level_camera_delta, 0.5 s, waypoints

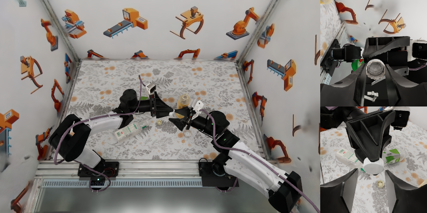R 72 708 360, -87 2 49, 49 1 87, 47. L 55 703 379, 99 0 10, 0 -100 -1, 32. Camera 945, 1 87 50, 100 -1 0

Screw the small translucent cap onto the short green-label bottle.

R499490504504500502485 L500500500500500500495
